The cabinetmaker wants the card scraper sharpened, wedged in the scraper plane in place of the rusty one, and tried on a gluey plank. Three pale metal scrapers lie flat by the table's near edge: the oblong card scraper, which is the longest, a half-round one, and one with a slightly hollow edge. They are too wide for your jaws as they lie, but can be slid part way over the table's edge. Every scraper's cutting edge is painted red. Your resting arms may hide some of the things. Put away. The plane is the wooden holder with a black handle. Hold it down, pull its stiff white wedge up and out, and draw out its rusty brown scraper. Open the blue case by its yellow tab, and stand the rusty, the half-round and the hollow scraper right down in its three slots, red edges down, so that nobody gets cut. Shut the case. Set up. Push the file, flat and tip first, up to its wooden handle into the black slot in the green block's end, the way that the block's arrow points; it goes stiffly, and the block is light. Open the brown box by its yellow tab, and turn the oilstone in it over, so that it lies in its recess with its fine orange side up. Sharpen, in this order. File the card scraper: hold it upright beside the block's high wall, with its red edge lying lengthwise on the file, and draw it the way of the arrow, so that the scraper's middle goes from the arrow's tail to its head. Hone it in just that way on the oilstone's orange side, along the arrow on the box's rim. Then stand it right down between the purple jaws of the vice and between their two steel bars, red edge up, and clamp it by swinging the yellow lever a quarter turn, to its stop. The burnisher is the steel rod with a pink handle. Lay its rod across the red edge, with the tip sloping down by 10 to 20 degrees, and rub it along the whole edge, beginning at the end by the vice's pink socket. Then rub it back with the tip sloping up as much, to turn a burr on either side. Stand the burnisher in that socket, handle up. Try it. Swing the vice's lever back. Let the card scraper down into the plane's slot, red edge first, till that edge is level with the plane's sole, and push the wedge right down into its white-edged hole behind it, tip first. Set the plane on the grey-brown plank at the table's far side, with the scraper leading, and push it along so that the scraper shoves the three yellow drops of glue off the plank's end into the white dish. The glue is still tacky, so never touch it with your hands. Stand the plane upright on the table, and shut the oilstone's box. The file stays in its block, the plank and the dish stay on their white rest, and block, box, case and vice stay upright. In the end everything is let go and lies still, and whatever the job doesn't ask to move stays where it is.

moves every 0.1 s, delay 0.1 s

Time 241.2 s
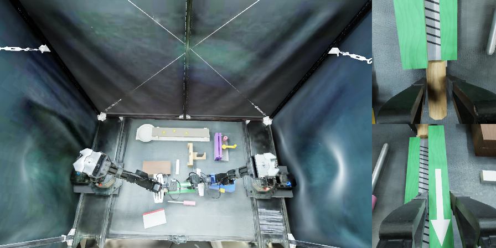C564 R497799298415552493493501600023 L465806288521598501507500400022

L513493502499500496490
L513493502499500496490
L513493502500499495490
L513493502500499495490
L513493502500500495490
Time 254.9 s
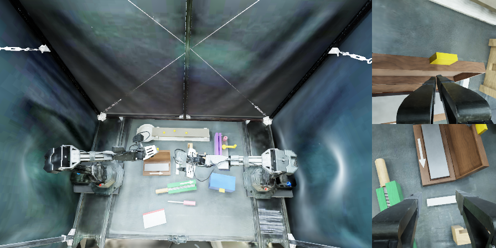C564 R488765320429570509513500599039 L454784340535586538587455521000

L508499511496497499500
L508499512496496499500
L508498512496496499500
L508497509497497499500
L507496507
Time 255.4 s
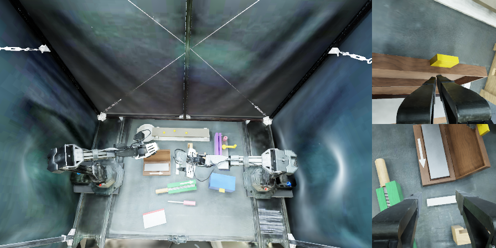C564 R488765320429570509513500599039 L455786342532589533587459527000

L507495506
L507495506
L507495506
L507495506
L507495506
L507495506
L507495506
L506495506
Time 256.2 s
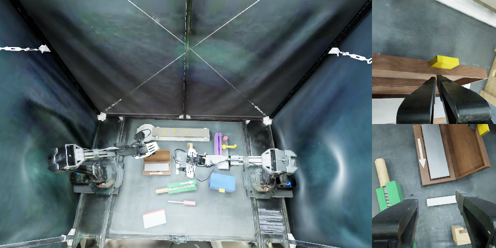C564 R488765320429570509513500599039 L455786343532589532587459528000

L505496505
L503498503
L503498502
L503498502
L502498501
L503498502
L502498501
L503498502
L503498502
L502498502
L502498501
L503498501
L503498501
L503498501
L503498501
L503498501
L502499501
hold
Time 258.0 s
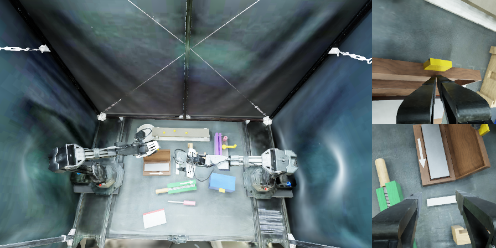C564 R488765320429570509513500599039 L456785344532589533586458528000

hold
hold
R499500500500500500515 L497485498501502500500
R500500500500500500515 L494470495501503500500
R500500500500500500509 L491460492501504500500
L495471493501503500500
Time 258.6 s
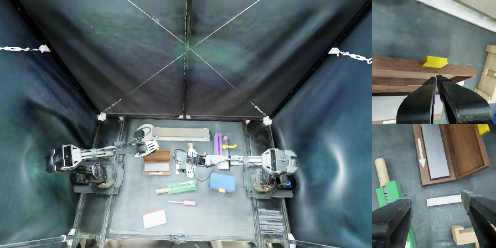C564 R488765320429570509513500599053 L455779344532589533587458526000

L495475492503510499500
L494475490506517499500
L492472490508520499500
L491475489508521499500
L490478489509521499500
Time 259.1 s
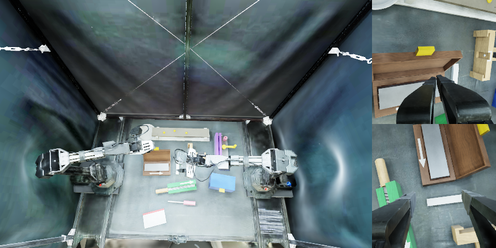C564 R488765320429570509513500599053 L452767340540585533590456504000

L489480489509520499500
R487507503500499497500 L489484490509518500500
R473512505500498494500 L489488490508516500500
R465515506500498493500 L491491491506514501500
R464518508500498493500 L491492492507514500500
